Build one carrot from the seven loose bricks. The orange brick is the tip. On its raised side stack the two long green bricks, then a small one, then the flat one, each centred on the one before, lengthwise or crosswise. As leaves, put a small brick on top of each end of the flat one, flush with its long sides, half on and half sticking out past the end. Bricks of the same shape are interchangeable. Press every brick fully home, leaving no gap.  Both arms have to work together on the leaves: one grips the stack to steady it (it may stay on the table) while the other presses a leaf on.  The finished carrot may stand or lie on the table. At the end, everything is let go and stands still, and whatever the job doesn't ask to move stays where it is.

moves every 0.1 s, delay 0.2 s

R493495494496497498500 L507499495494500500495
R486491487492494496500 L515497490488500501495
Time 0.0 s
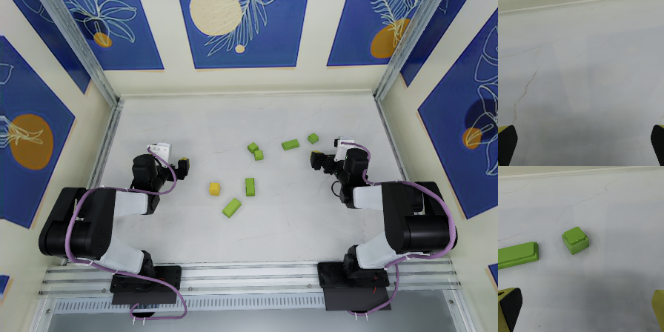C559 R569697384489543589599511507093 L427697378507544589599505489093

R479483481489490494493 L523492486482499501491
R472474479487487492493 L527484487480498501493
R471474478485486491492 L525487483476496501490
R471480474483486490495 L522497476472494502493
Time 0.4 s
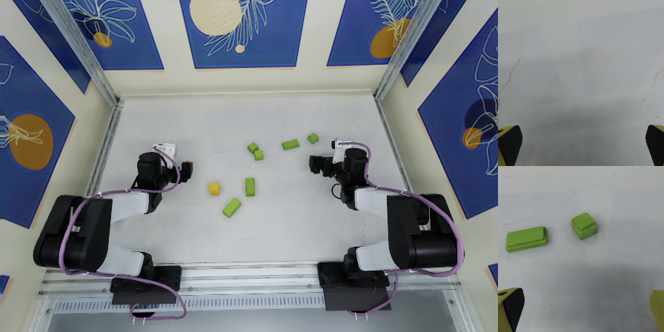C559 R565696379485551585599509512088 L433697376510554583599504486085

R477494472482487489500 L520503470469494503490
R482502473483488489500 L520502468469494503493
R492503482488492492500 L519500469469493503490
R497498490494496495500 L519502469468493504493
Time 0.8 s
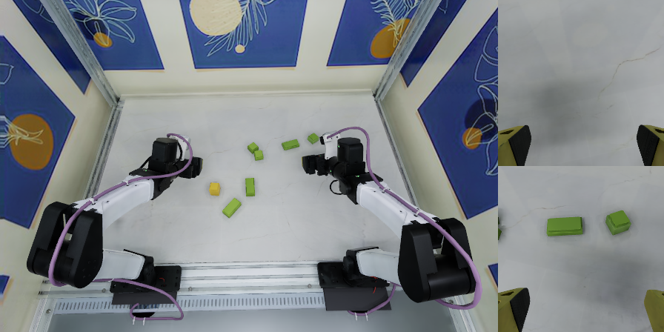C559 R555690374478563574597504526082 L444693372510571569599501484072

R500492498499498497500 L519505466467494505490
R499488502 L518505464467494505493
R498485504503499498500 L519502463468494505490
R498484505504499499500 L520500463468495504494
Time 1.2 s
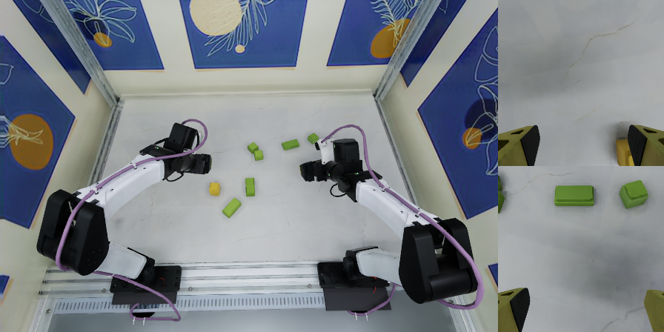C559 R554694369477572566595503530082 L454690367508587549599498486060

R498484506504499499500 L520502463468495503495
R498483507504499499500 L518505463469496503500
R498483507504499499500 L512506466473496503500
R498483507504499499500 L506510471480497503500
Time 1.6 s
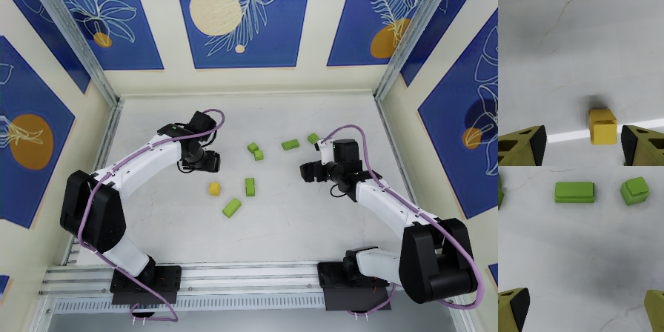C559 R554694368478573565595503530082 L462689363505596526599498490052

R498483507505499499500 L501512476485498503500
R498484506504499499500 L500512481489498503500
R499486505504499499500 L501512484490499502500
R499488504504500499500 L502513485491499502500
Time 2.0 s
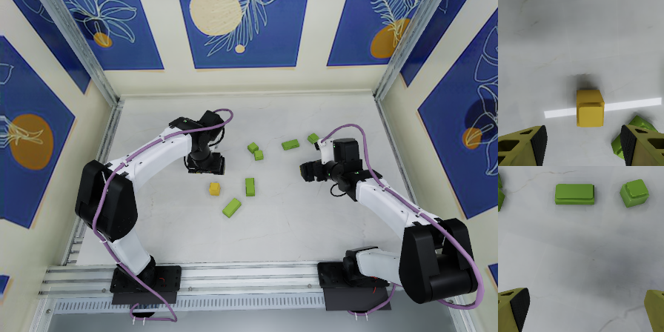C559 R554694369478572565595502530082 L464692358503599513600498492051

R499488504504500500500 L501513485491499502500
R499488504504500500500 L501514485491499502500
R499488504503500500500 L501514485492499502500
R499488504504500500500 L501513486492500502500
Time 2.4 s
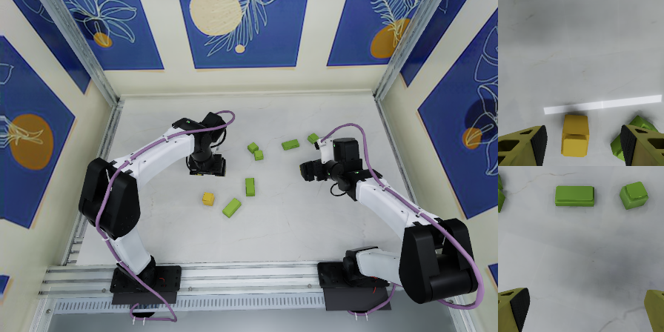C559 R554693369478572566595502530082 L465694358502599510600498493051

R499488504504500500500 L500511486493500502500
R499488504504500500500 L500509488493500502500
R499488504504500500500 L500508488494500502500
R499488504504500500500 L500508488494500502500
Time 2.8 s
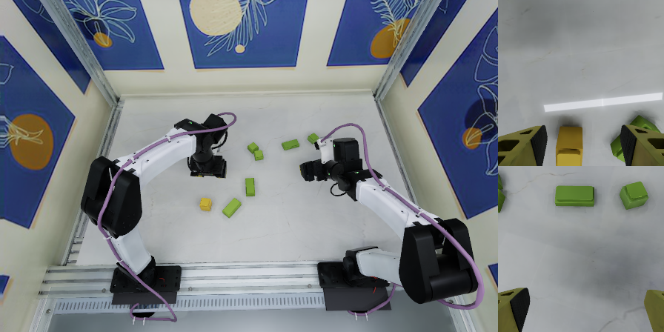C559 R554693369478572566595502530082 L465695357502600509600499493051

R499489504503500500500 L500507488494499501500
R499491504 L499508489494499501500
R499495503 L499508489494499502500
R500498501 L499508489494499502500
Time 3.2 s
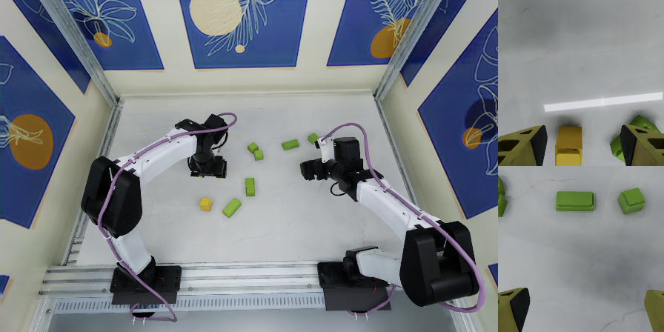C559 R554691370478571567595501530082 L465695357502600509600499493051

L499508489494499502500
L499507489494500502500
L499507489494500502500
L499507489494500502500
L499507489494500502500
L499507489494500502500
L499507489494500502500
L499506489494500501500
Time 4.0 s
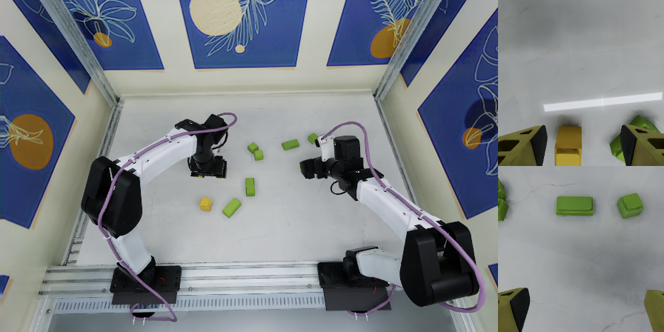C559 R554690370478570568595501530082 L465696357502600508600499493051

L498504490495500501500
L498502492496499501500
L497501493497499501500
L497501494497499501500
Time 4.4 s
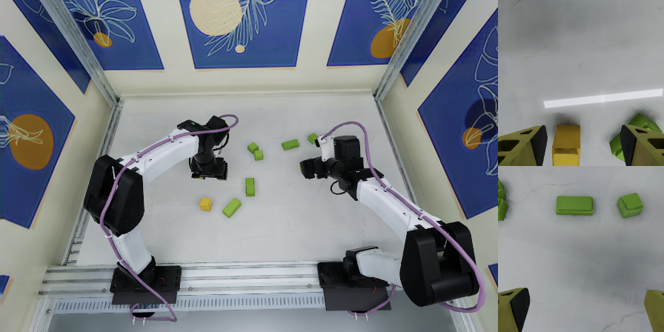C559 R554690370478570568595501530082 L466697356501600506600499493051

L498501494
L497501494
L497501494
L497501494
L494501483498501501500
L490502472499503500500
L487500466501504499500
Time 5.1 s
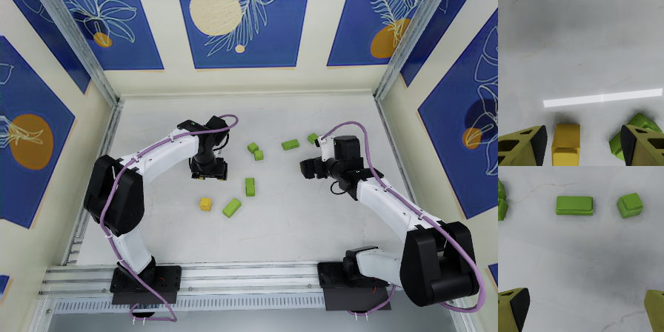C559 R554690370478570568595501530082 L466697355501600505600499493051

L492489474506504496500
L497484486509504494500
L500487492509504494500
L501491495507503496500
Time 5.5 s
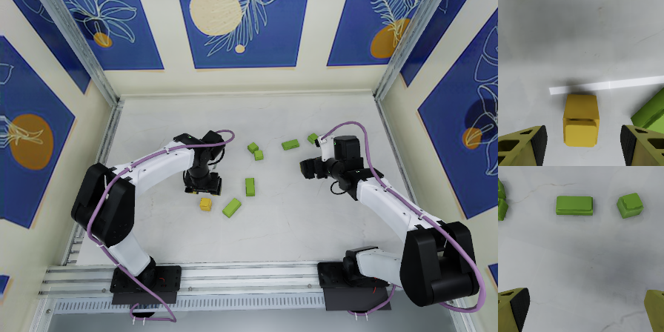C559 R554690370478570568595501530082 L461701343498600500600502491051

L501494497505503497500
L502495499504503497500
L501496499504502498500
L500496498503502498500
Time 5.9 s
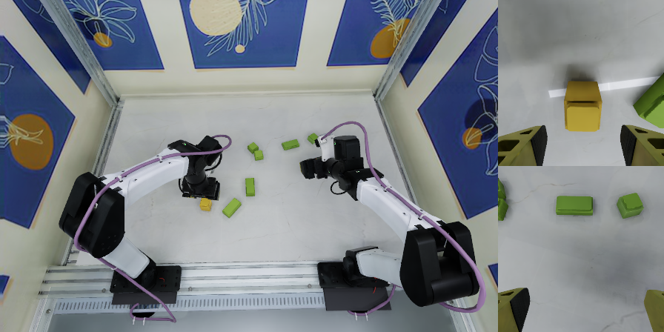C559 R554690370478570568595501530082 L460700340499600501599501489051

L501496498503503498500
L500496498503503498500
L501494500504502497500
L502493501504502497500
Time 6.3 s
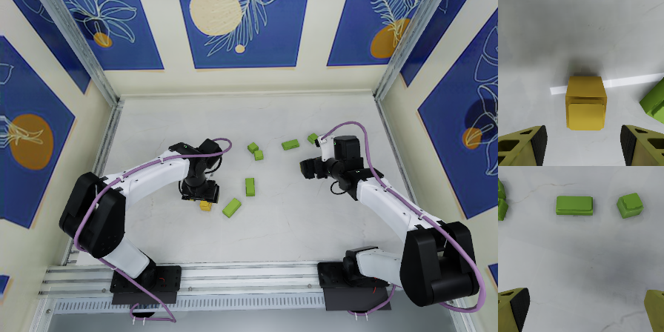C559 R554690370478570568595501530082 L459702338498600500599502489051

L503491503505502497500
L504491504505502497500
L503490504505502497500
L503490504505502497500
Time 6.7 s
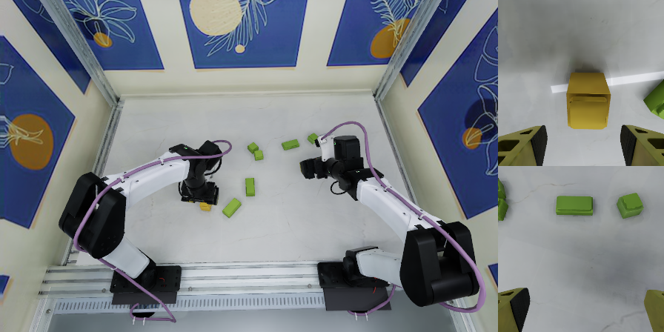C559 R554690370478570568595501530082 L459703337498600499599502488051

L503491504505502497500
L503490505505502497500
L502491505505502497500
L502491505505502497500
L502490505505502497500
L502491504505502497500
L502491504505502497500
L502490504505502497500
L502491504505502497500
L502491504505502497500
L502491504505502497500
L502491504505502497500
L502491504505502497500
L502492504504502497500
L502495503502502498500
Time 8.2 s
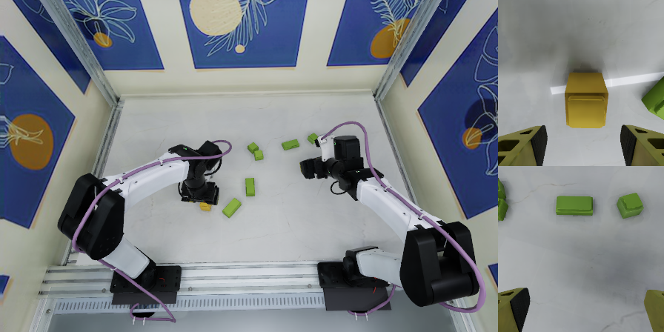C559 R554690370478570568595501530082 L459702337499600500599501488051

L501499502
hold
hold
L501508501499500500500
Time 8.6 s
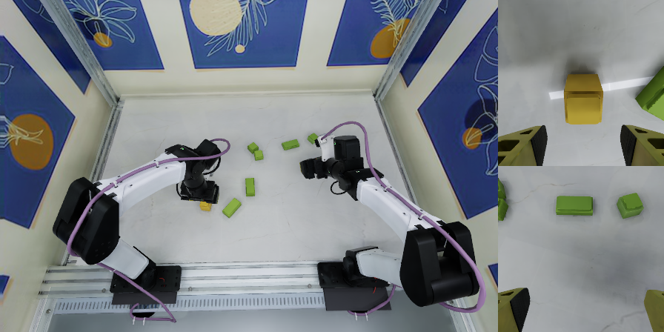C559 R554690370478570568595501530082 L459700337501600503599500487051

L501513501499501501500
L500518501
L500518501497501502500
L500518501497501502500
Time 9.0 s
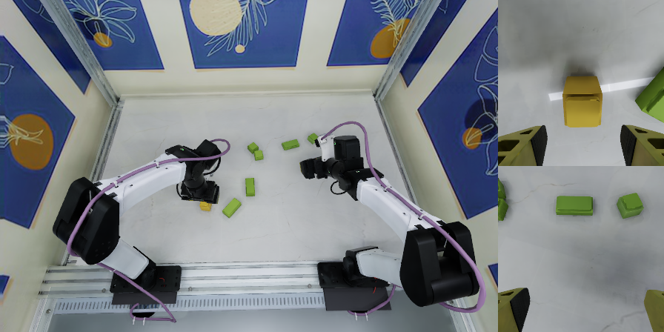C559 R554690370478570568595501530082 L460701338501600504599499487051

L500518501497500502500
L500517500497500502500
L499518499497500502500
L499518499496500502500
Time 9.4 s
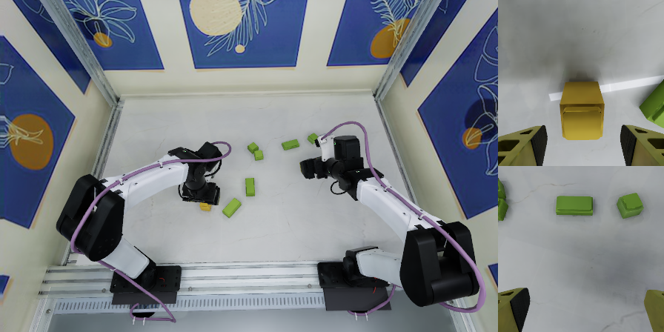C559 R554690370478570568595501530082 L460704338501600503599500486051

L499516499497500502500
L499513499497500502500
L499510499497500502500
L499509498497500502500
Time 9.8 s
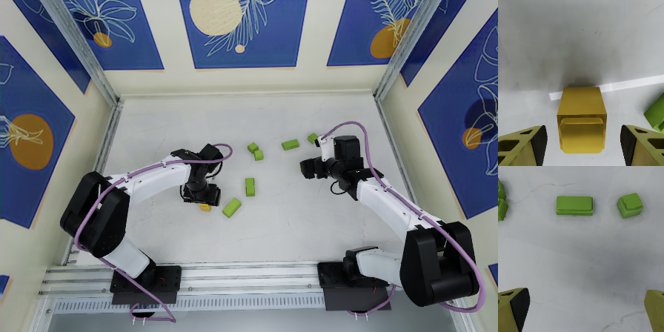C559 R554690370478570568595501530082 L460707338500600502599500486051

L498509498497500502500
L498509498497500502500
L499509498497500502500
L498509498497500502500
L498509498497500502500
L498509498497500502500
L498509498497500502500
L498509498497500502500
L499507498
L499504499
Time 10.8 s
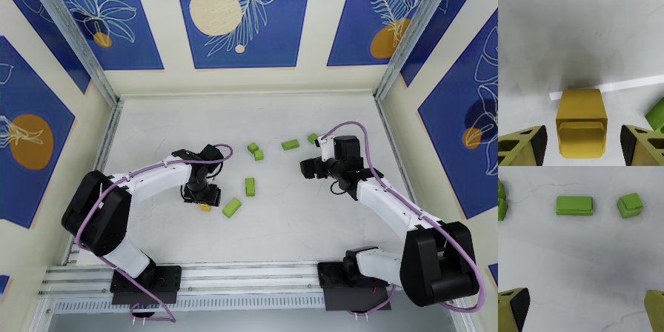C559 R554690370478570568595501530082 L460708338500600501599501486051

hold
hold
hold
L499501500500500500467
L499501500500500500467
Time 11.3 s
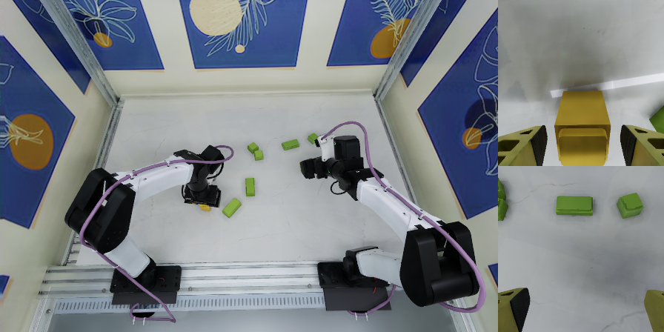C559 R554690370478570568595501530082 L460709338499600500599501486051

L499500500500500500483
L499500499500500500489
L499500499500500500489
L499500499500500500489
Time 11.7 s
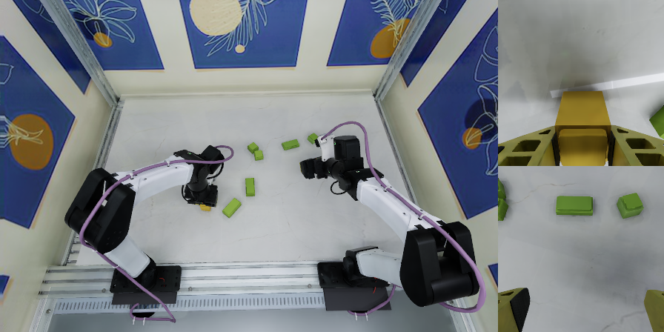C559 R554690370478570568595501530082 L460709338499600500599501486030

L499500500
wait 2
L500501499
L501483499500501500490
L502465499500502500490
L515459495501506500490
L530458494502510498490
L538463488503513498490
L539474486501513499490
L540483486501511500490
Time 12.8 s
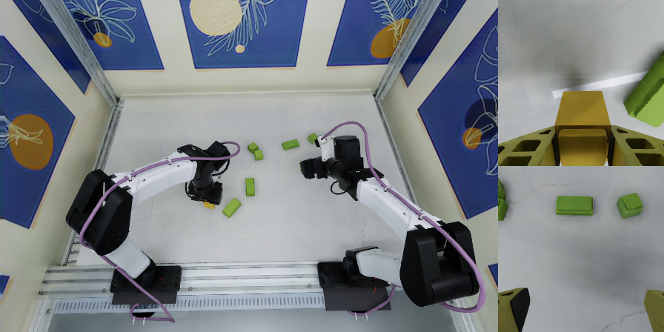C559 R554690370478570568595501530082 L466702337499600501598501478029

L541490487500510500490
L530495490500507501490
L530495491500506500490
L534493492500506500490
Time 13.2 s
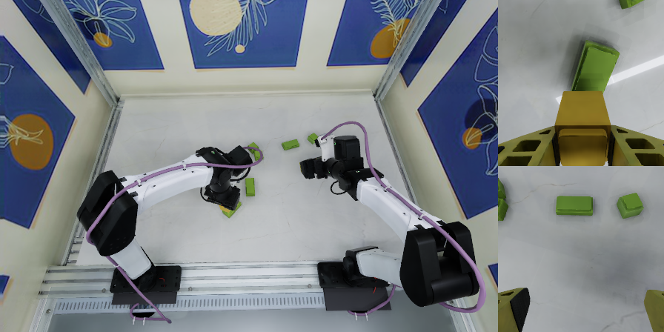C559 R554690370478570568595501530082 L480699333501600502592500462029

L543493491501508499490
L535494492501506499490
L532499491500505500490
L532503493500505501490
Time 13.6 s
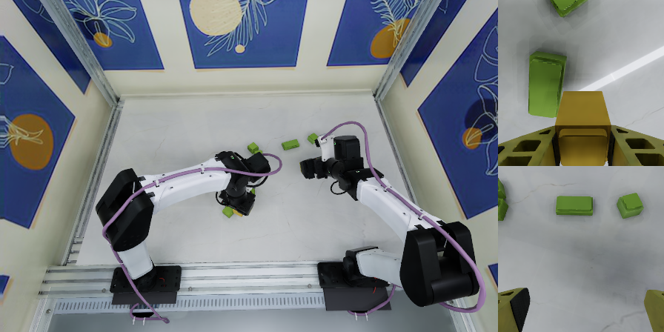C559 R554690370478570568595501530082 L489699330502600502588500453029

L535505493500506501490
L531505493500505501490
L520506496
L512507500500500501490
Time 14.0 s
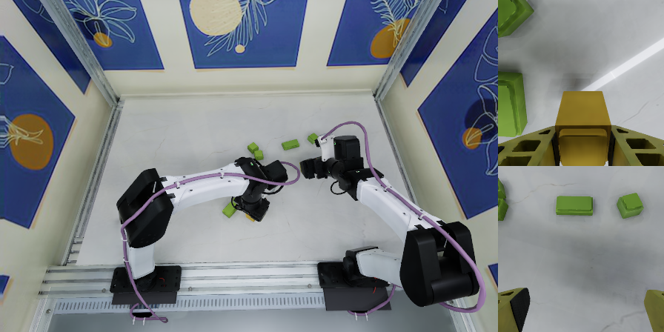C559 R554690370478570568595501530082 L501703326501600501583500444030

L507508502
L508508502
L509506503
L508507502
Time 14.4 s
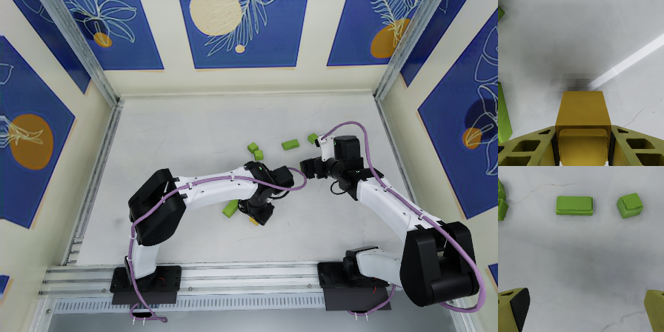C559 R554690370478570568595501530082 L503706325498600500582501442030

L506509501500499500490
L504511500
L503510499
L503507499
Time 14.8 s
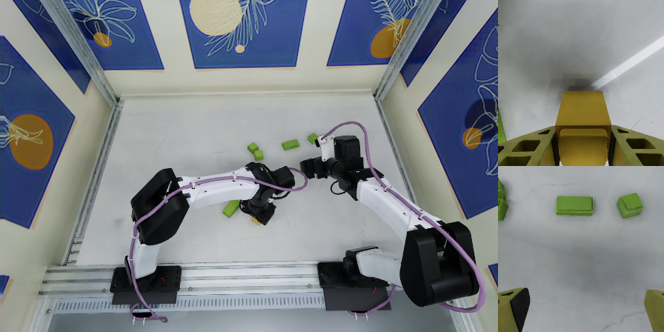C559 R554690370478570568595501530082 L504708326500600501582501442030

L502504499
L502503498
L502503498
L502503498
L502503498
L502503499
L502503499
L502503499
L502503499
L502503499
L502503499
L501501499500499500521
L500499500500500500521
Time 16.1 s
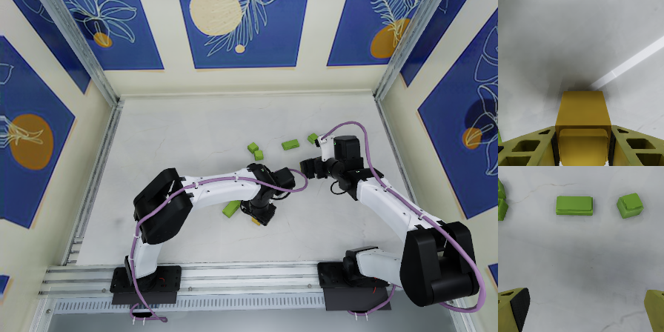C559 R554690370478570568595501530082 L504709326499600501582501442030

L499498500500500500515
L498497501
L498496501
L499496501
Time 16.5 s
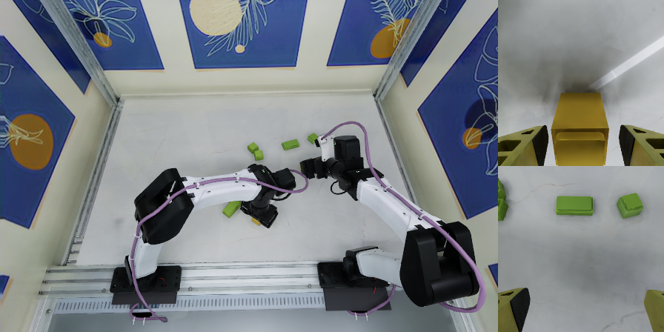C559 R554690370478570568595501530082 L505710326499600501582501442049

L500487502502500497500
L502477503503500495500
L504465504505500491500
L506453505506500488500
L497448515506499489500
L488450525504498493500
L477461533502497497500
L470468540501496499500
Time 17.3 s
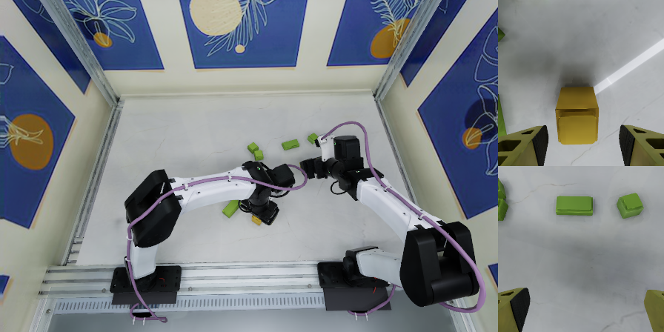C559 R554690370478570568595501530082 L506703327506600504582498443049

L467472539501497500500
L468472536501499500500
L470472536501500499500
L470474537501500499500
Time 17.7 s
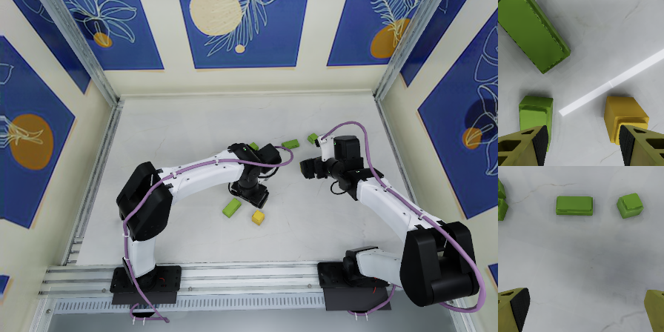C559 R554690370478570568595501530082 L497699339505600504586498449049

R492501491498498499500 L469476537500500500500
R484501483495496498500 L469479536499500501500
R477502475493494497500 L469483534498500502500
R474501469491493497500 L468487533497500503500
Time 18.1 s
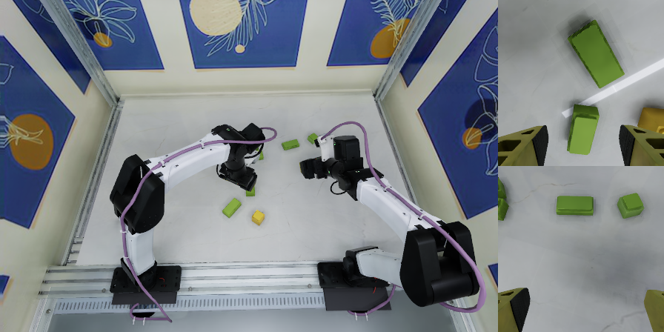C559 R554690370478570568595501531082 L489695350505600505588498452049

R474501466489494496500 L466487532497500503500
R474502463488495496500 L466486532497500503500
R485503472490498497500 L475487520
R486505470489498496500 L475487520498501502500
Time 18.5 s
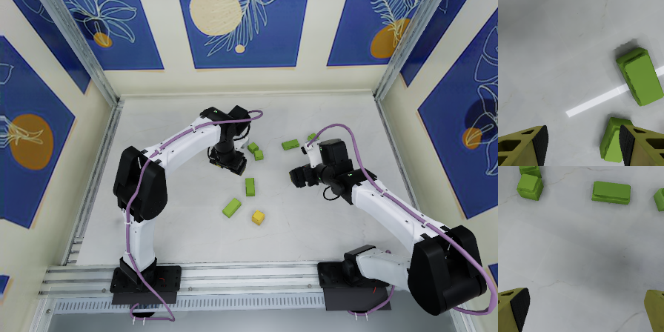C559 R542690361473576559591500542082 L480693363503600504590499457049

R484505468489498495500 L472487521497501502500
R476503463488495494500 L468486529498499502500
R485504472490498495500 L472488522
R487506473490499494500 L475492515497500502500
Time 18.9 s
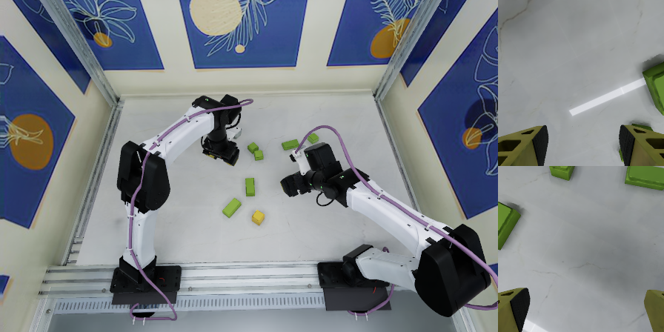C559 R534690353471581551587500549082 L474692372502600504591500458049

R485510471488499493500 L479495511497501503500
R476510465487496492500 L480497515497501503500
R486509474489498493500 L481496511
R485509479489499492500 L483494505
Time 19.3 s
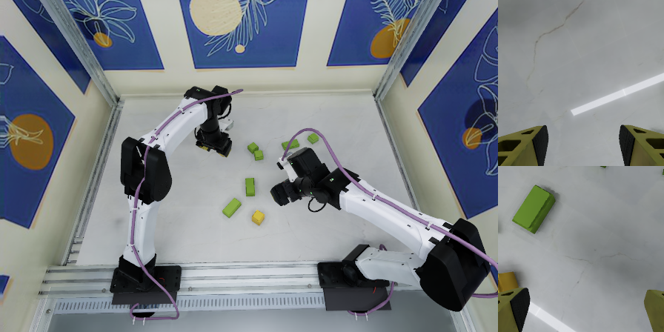C559 R526690345471585543584501555082 L468692379501600502592500461049

R480510482489498491500 L487491499
R469510481488496490500 L491489498
R465510481488495490500 L492489499
R467509484488495489500 L492489500
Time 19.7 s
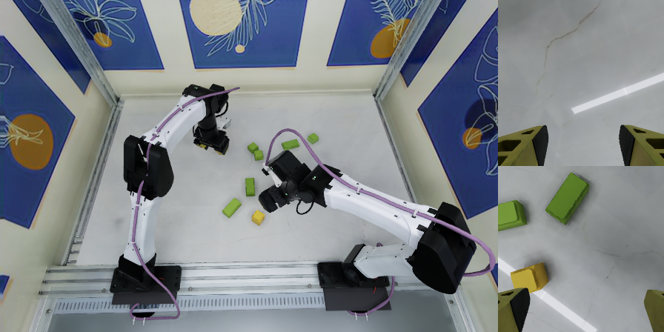C559 R516690339472590534580502560082 L466693381500600501592500462049

R468510486488495488500 L492489500
R483510487490497490500 L492489500
R484511485489497490500 L492490500
R482511483488496488500 L492490500
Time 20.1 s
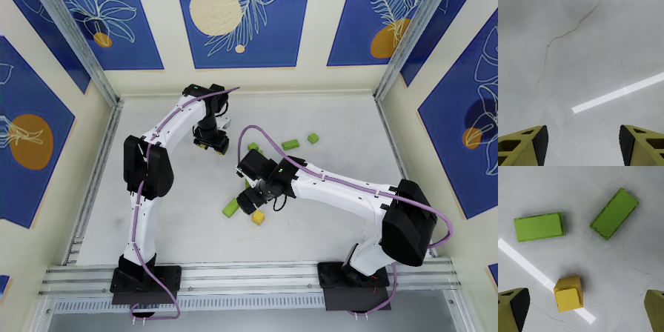C559 R501691338475594525575502567082 L466693381500600501592500462049

R469511483486493488500 L492490500
R481512483488495489500 L492490500
R486515480487495487500 L492490500
R489516480487495486500 L492492500
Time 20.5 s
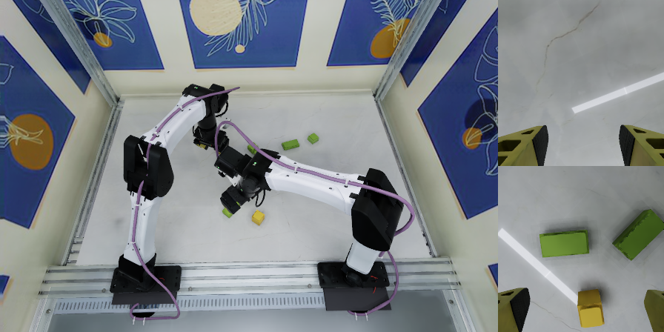C559 R489691337479596519571502571082 L466693381500600500592500461049

R484517481487494486500 L493495500
R487519480488494486500 L495497499
R499522480489496486500 L497497500
R507524482491497488500 L498497500
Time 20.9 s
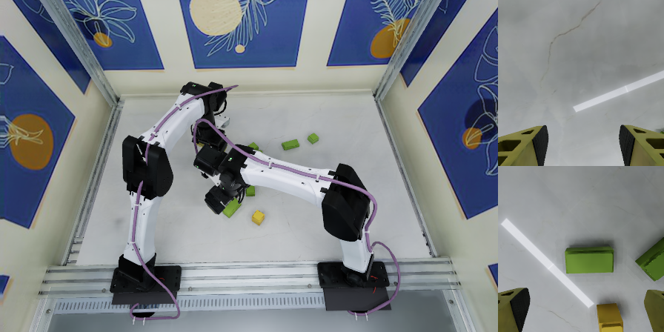C559 R479692336483598512567502574082 L465692381500600500592500460049

R512525484492498489500 L498497501
R512523486493499490500 L498497501
R511524486493499490500 L498497501
R510524486493499491500 L498497501
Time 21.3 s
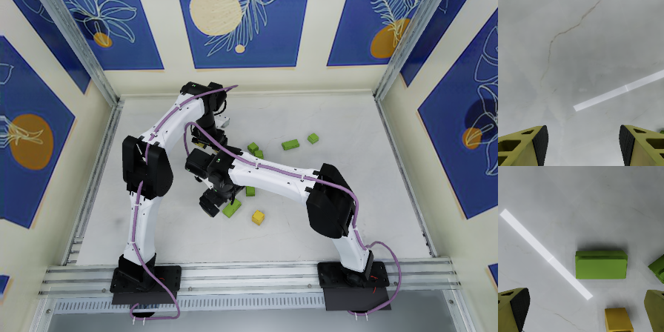C559 R477695335488599509566501575082 L464691381500600500592500460050

R509523486493499491500 L498497501
R508523487493499491500 L498498501
R508520487494499492500 L498498501
R508517487494499493500 L498498501
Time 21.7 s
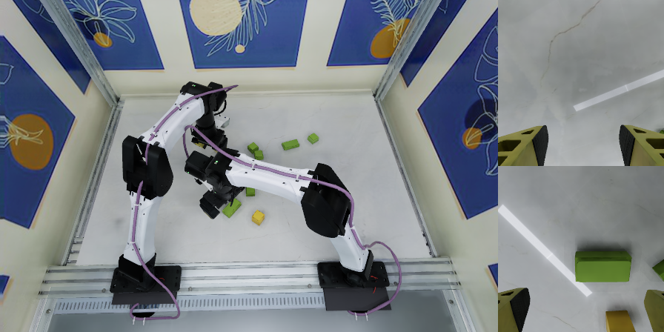C559 R477699335490599507566501575082 L464691381500600500592500460050

R508512488495499494500 L498497501
R508512488495499494500 L498498501
R508512488495499494500 L498498501
R508512488495499494500 L498498501
R508512488495499494500 L498498501
R508512489495499494500 L498498501
R509511489495499494500 L498498501
R509509492496500495500 L498498501
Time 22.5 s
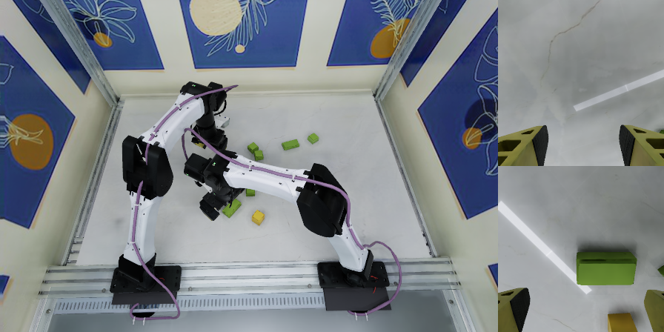C559 R477701334492599506565501576082 L464691381500600500592500460050

R508505494497500496500 L498498501
R508505494497500496500 L498498501
R508505494497500496500 L499498501
R508505494497500496500 L499498501
R508505494497500496500 L500498500
R508505494497500496500 L500498500
R507505495498500496500 L500498500
